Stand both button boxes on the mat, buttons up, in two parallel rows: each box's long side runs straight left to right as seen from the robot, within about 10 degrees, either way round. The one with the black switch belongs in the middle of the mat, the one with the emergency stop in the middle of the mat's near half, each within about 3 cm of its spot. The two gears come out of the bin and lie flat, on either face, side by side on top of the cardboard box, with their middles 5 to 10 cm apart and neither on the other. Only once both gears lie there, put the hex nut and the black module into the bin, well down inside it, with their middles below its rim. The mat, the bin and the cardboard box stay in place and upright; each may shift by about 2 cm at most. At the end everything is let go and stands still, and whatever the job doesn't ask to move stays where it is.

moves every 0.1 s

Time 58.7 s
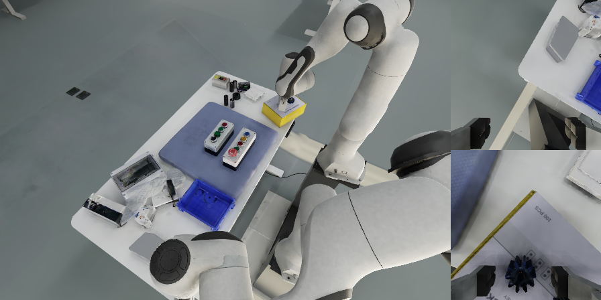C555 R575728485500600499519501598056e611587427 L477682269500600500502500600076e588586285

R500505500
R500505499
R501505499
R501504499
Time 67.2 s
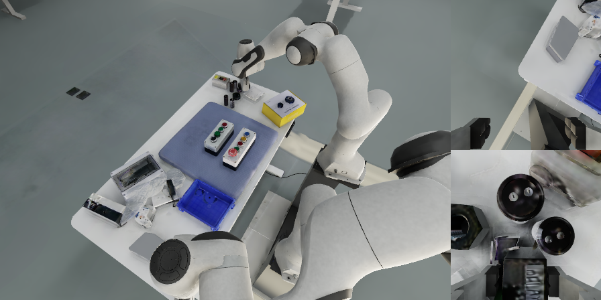C555 R527745542500600500487500599042e582627461 L477682269500600500502500600076e588586285

R501477492
R501467494
R502459496
R502457495
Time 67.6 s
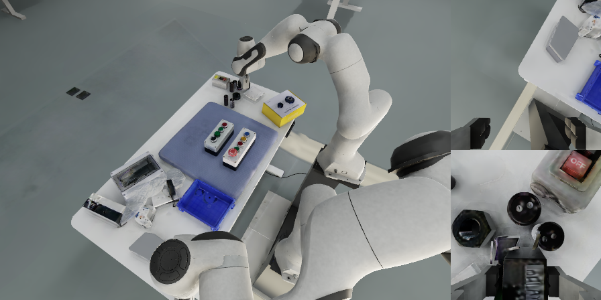C555 R526739541498600501486499599042e584623459 L477682269500600500502500600076e588586285

R503458495
R504466494
R505473494499502498500
R505482494499502498500
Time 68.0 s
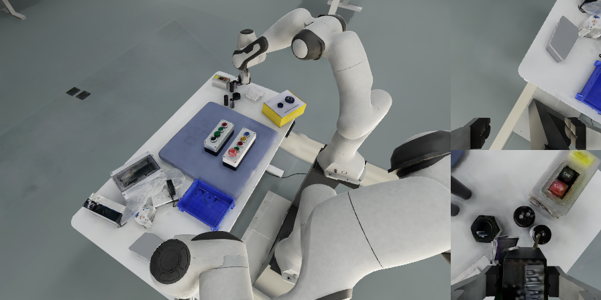C555 R526731541498600501486498599042e585619457 L477682269500600500502500600076e588586285

R505488494498502498500
R505491495498502497500
R504492495499502498500
R503491496499502498500
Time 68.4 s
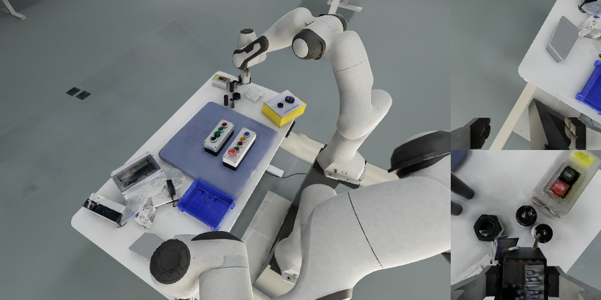C555 R527730541498600501486499599042e586618457 L477682269500600500502500600076e588586285

R503491497
R503491497
R502493498
R502496498
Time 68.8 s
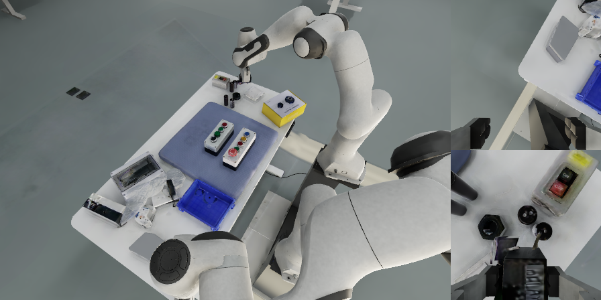C555 R527728540499600500487500599042e586617456 L477682269500600500502500600076e588586285

hold
hold
R500502500
hold
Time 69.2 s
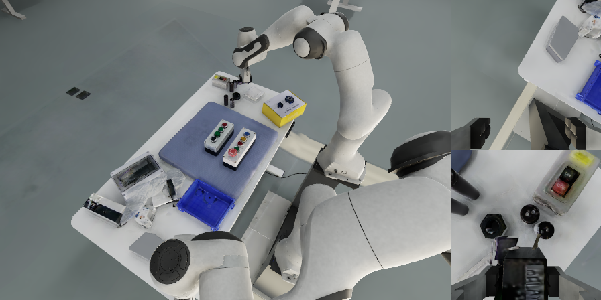C555 R528728539500600500488500599042e586616455 L477682269500600500502500600076e588586285

R499501502
R499501502
R499501502
R499501502
R499501502
R499501502
R498488499
R497476496
R494462478500497500500
R491452460500495500500
R489455434499492500500
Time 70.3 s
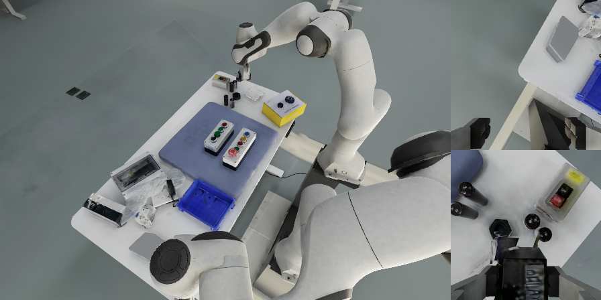C555 R525720536500600501484499599042e587611451 L477682269500600500502500600076e588586285

R488461415499490499500
R488473403498489499500
R489482400499488500500
R489488401499488501500
